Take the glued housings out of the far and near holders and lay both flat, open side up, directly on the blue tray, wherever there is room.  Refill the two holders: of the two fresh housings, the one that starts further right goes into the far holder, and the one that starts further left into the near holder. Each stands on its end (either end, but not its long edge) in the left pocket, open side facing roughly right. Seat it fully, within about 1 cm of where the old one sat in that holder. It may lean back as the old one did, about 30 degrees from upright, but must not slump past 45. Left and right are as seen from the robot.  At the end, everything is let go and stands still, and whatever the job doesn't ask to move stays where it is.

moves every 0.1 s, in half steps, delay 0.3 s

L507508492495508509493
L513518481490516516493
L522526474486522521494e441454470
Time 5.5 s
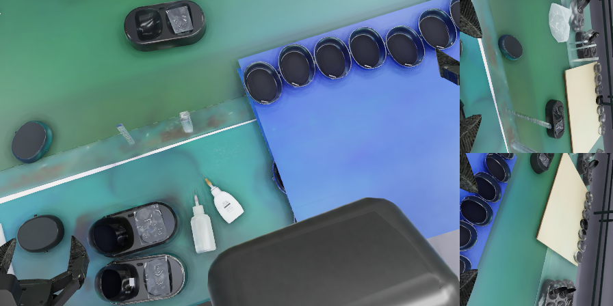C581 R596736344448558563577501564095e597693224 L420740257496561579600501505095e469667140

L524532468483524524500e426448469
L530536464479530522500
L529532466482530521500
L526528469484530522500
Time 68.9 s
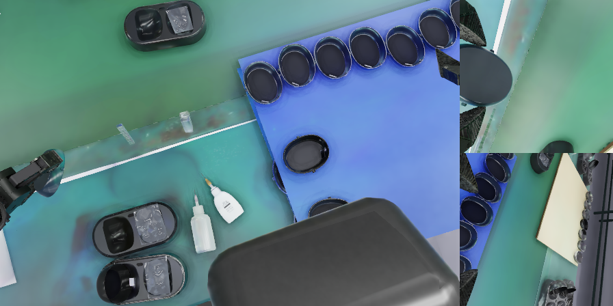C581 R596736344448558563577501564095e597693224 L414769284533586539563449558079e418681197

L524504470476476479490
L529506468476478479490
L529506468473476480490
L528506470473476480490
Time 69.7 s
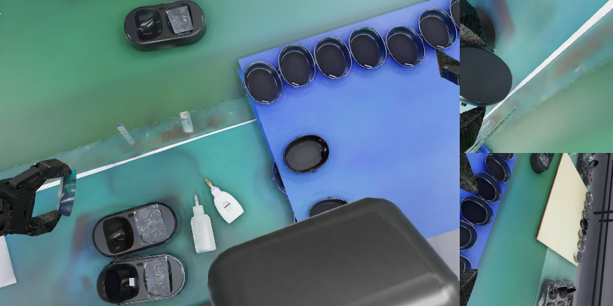C581 R596736344448558563577501564095e597693224 L425768273549584523522462590079e424685196

L531506460468482484490
L534504464469482485490
L535502468469480485490
L532500471469480485490e490490475
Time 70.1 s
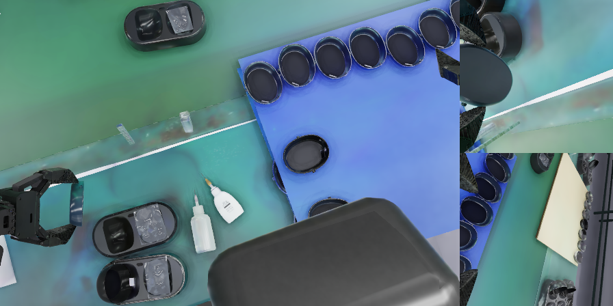C581 R596736344448558563577501564095e597693224 L430768267557581515503480598079e426686192

L529500472469480485490e481482476
L528504463468484488490
L523504477481490493490
L521502482483492494490
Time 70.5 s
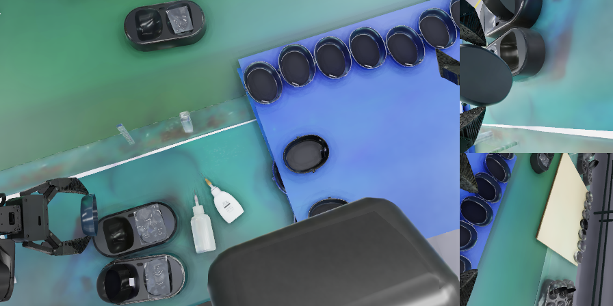C581 R596736344448558563577501564095e597693224 L436767261564577507487502599079e427686188

L519500482479488493490e484488492
L521500484480488491490e481484493
L508504484488496498490
L510502489491496497490
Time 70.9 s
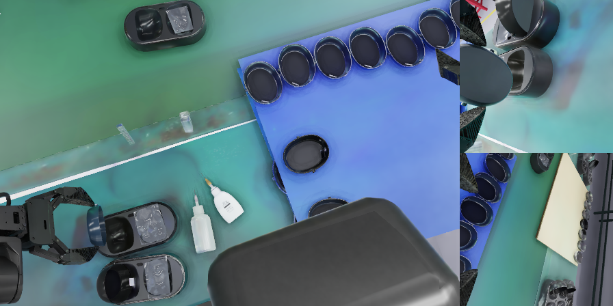C581 R596736344448558563577501564095e597693224 L441767257568573501479518596079e426685186

L510500491489494496490
L512500490489494496490
L514500490489496496490
L512502490489496496490e492494499
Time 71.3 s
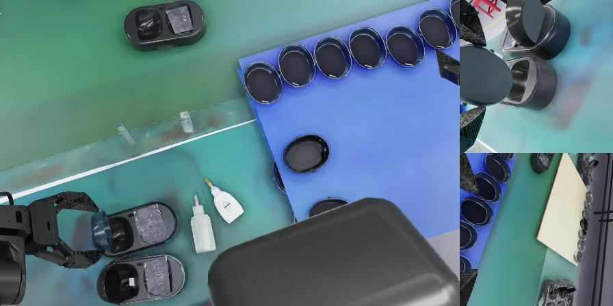C581 R596736344448558563577501564095e597693224 L442768254570571498475528593079e424683185

L512502491489494496490e492494499
L504500495494496500490
hold
hold
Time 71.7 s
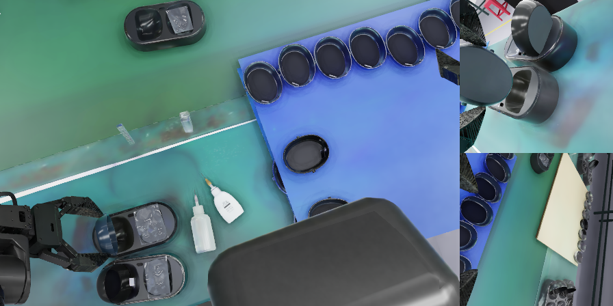C581 R596736344448558563577501564095e597693224 L444768252572569495473536589079e424683185

hold
hold
L501518503501504503490
L505532504502506505490
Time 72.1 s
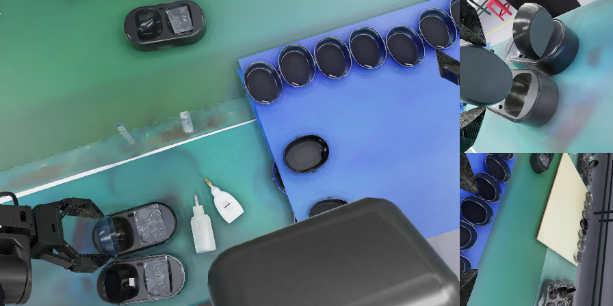C581 R596736344448558563577501564095e597693224 L445768252573569494472536589079e424683185

L507526505501504504490
L506520502
L501520503
L502522501
L501518503
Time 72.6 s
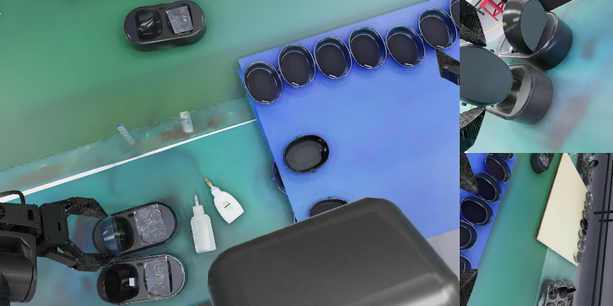C581 R596736344448558563577501564095e597693224 L445773252570571493474535590079e424684187

L501514503
L501512503
L502514501
L502514501
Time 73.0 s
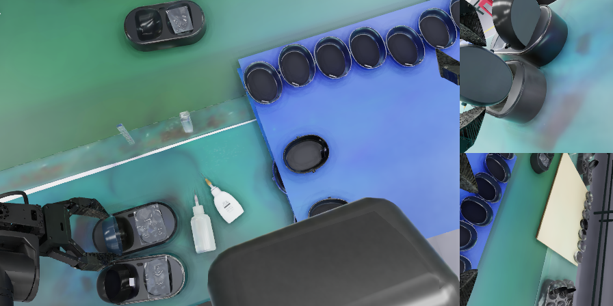C581 R596736344448558563577501564095e597693224 L445776252570571493474535590079e425685189

L502508501500502500517
L501504503500502500517
L501502503500500500515
L502500501500500500509
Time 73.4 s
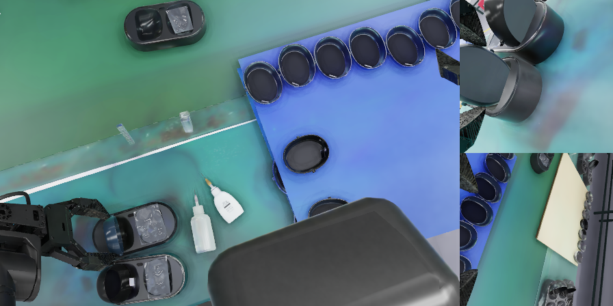C581 R596736344448558563577501564095e597693224 L445778252570571493474535590080e426685190

hold
hold
hold
hold
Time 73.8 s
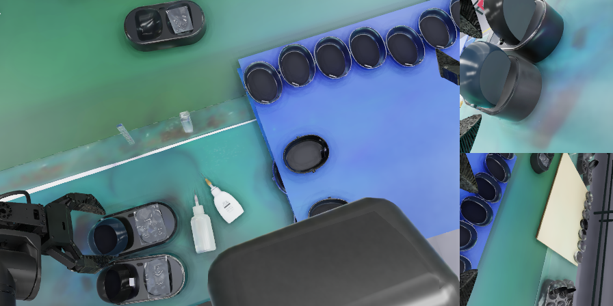C581 R596736344448558563577501564095e597693224 L445778253570571493474535590095e425685190

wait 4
L496484499
L494466500
L487448500
L487440500
L485438501
L485438501
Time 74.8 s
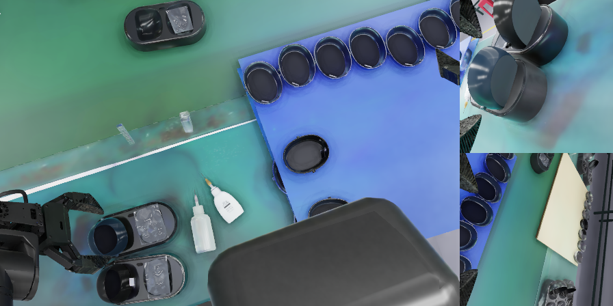C581 R596736344448558563577501564095e597693224 L445772253570571493474535590095e424684188

L483438500
L481438500
L479440499
L479440499
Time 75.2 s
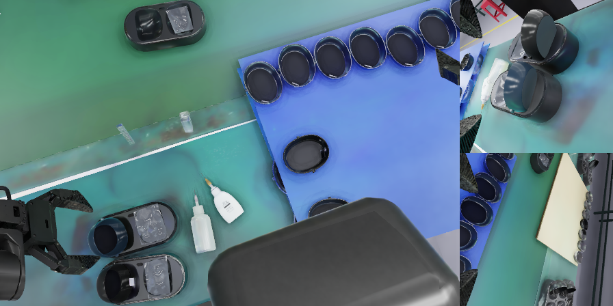C581 R596736344448558563577501564095e597693224 L442760253571571493474535590095e420679183

L485464499
L494488498
hold
hold
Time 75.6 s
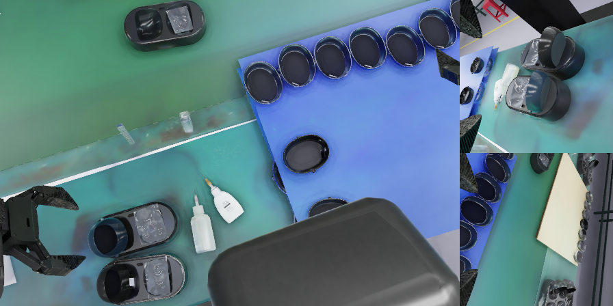C581 R596736344448558563577501564095e597693224 L438749254570572494473534590095e415674180

hold
hold
hold
hold
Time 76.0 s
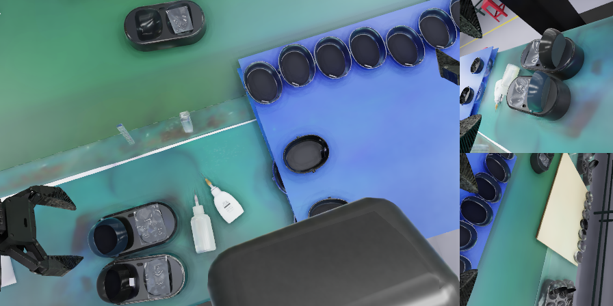C581 R596736344448558563577501564095e597693224 L439750253570571493473534590095e415673180

hold
hold
hold
hold
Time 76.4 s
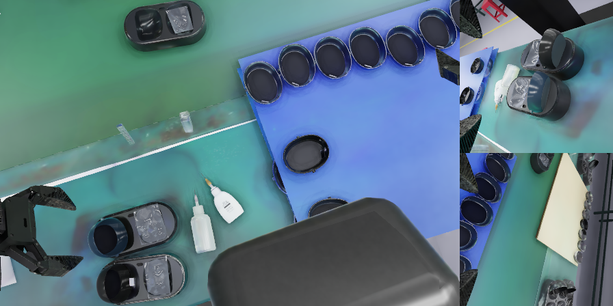C581 R596736344448558563577501564095e597693224 L438749253570571493473534590095e415673180

hold
hold
hold
hold
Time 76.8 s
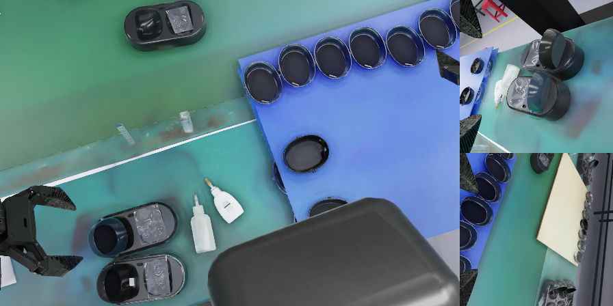C581 R596736344448558563577501564095e597693224 L438749253570571493473534590095e415673180

done
